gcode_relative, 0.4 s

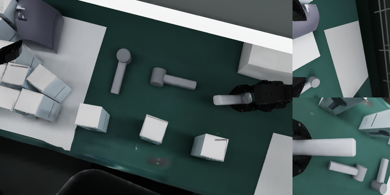R 402 -224 140, -6 52 -85, 93 34 14, 31. L 366 449 334, 75 -29 -60, -36 -93 1, 105. Camera 159 12 964, 20 6 -98, 27 -96 0

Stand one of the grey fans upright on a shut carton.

T1 G91 G1 X-23.4 Y10.3 Z38.1 A13.5 B7.4 C-5.8 S0.0
